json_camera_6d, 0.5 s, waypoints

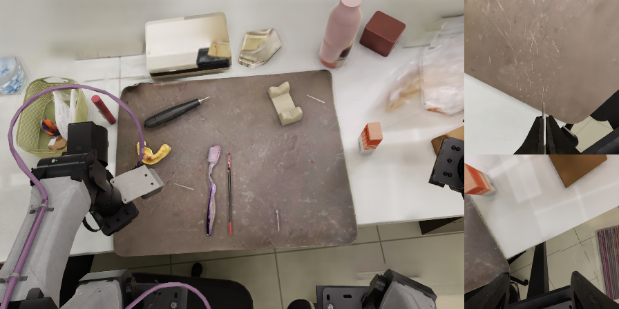R 348 32 660, 13 12 98, 93 32 -16, 46. L -213 110 809, 5 33 94, 60 75 -29, 1. Camera 861, -5 -34 -94
{"right": {"position": [0.348, 0.032, 0.660], "rotation": [0.337, -0.939, 0.070, 0.932, 0.322, -0.163], "gripper": 0.046}, "left": {"position": [-0.213, 0.110, 0.809], "rotation": [0.802, -0.575, 0.165, 0.596, 0.747, -0.293], "gripper": 0.001}}

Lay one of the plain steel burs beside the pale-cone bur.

{"right": {"position": [0.348, 0.032, 0.660], "rotation": [0.337, -0.939, 0.070, 0.933, 0.322, -0.163], "gripper": 0.046}, "left": {"position": [-0.029, 0.108, 0.788], "rotation": [0.440, -0.848, 0.294, 0.897, 0.399, -0.191], "gripper": 0.000}}
